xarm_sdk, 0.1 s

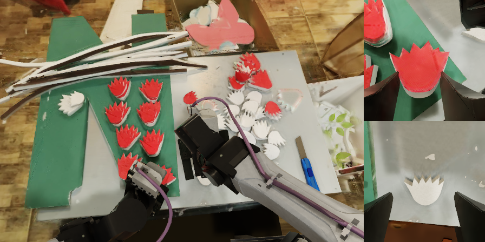R 231 -111 44, 34 6 -94, 14 -99 -2, 74. L 196 17 52, 71 -50 -50, -58 -82 0, 47. Camera 105 -42 700, 36 -2 -93, -7 -100 0
right.set_servo_cartesian([230.6, -110.6, 44.1, -178.9, -20.2, 7.7])
right.set_gripper_position(723)
left.set_servo_cartesian([196.2, 17.5, 52.0, 179.9, -59.8, -35.1])
left.set_gripper_position(455)

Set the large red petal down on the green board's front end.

right.set_servo_cartesian([229.5, -112.3, 41.1, -179.7, -20.2, 8.4])
right.set_gripper_position(712)
left.set_gripper_position(395)
